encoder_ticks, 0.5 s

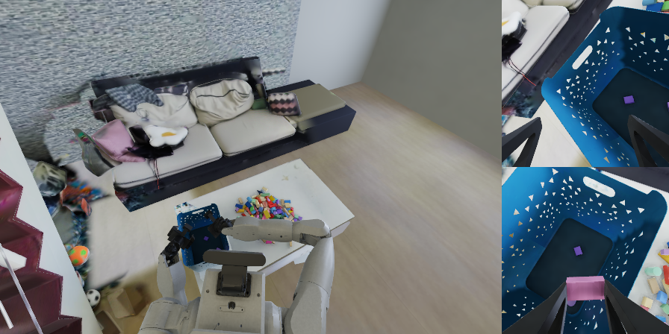R joints -74 -24 95 110 -107 -38 -45, 480 181 287, 36 47 -80, 80 -60 0, 38. L joints -16 0 22 -139 -52 40 66, 434 331 305, 80 -3 -60, -34 -85 -41, 89. Camera -51 -48 1429, 66 3 -75, 6 -100 2
1205,1779,3124,3303,828,1621,1531,38,1860,2044,2297,468,1460,2500,2801,89

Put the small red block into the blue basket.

1204,1782,3120,3302,831,1624,1534,53,1860,2044,2297,468,1460,2500,2801,89
